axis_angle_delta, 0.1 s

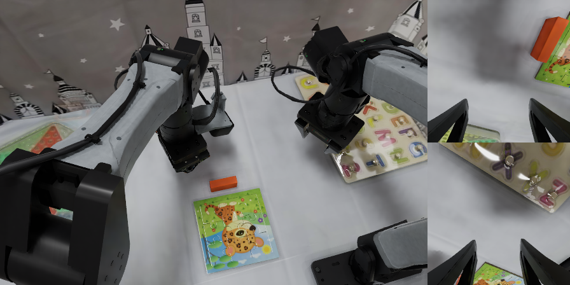R 247 -211 85, 0 0 -100, -83 -55 0, 50. L 285 61 90, -3 2 -100, -97 -24 3, 68. Camera 7 67 684, 43 -11 -90, -25 -97 0

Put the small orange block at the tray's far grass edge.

right position: 0.0 0.0 0.0; rotation: 0.75 0.66 0.01 0.1; gripper: 5.0
left position: 1.8 2.8 1.2; rotation: -0.06 -0.10 0.99 6.0; gripper: 6.8
